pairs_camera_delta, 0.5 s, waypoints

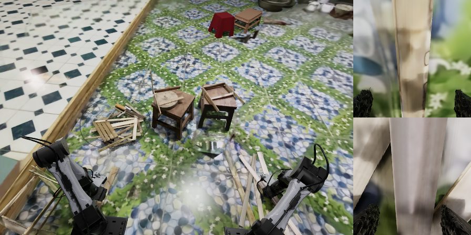R 582 483 1080, -4 64 77, 91 -29 30, 59. L -458 457 986, -4 64 76, 98 18 -10, 77. Camera 843, 3 -65 -76

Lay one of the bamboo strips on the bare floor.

R: position x=+1 y=-2 z=+2 rotation rx=+0.9 ry=+0.4 rz=-0.3 grip=-1 | L: position x=+0 y=+0 z=+0 rotation rx=+0.1 ry=+0.1 rz=-0.1 grip=-1
